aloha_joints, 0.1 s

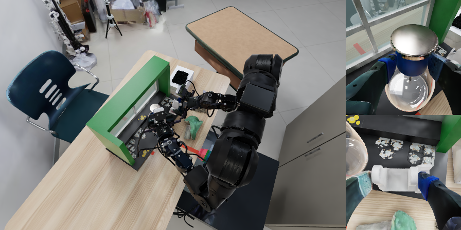R joints -21 11 -11 108 7 -11 -34, 279 -126 123, 77 6 -64, 7 -100 -1, 55. L joints 1 -13 24 96 -10 -20 14, 318 -18 189, 68 -67 -29, -70 -71 0, 40. Camera 66 328 902, 22 -45 -87, -90 -44 0
[0.015, -0.222, 0.424, 1.672, -0.169, -0.352, 0.247, 0.44, -0.363, 0.195, -0.200, 1.884, 0.117, -0.185, -0.585, 0.60]

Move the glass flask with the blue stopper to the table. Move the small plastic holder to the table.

[0.023, -0.225, 0.415, 1.680, -0.175, -0.351, 0.230, 0.22, -0.364, 0.196, -0.200, 1.886, 0.117, -0.185, -0.586, 0.44]
